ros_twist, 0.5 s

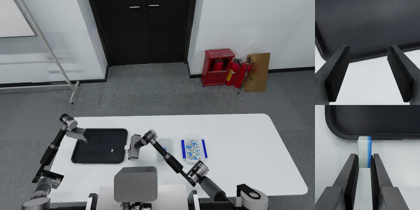R 442 155 121, 19 46 -87, 98 -9 17, 9. L 491 464 194, 1 0 -100, -26 -97 0, 32. Camera -62 -64 1258, 63 0 -78, -2 -100 -2

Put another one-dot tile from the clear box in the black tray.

right_twist: {linear: {x: 0.000, y: 0.160, z: -0.107}, angular: {x: 0.12, y: -0.05, z: 0.00}}
right_gripper: {position: 0.003}
left_twist: {linear: {x: 0.000, y: 0.000, z: 0.000}, angular: {x: 0.00, y: 0.00, z: 0.00}}
left_gripper: {position: 0.032}
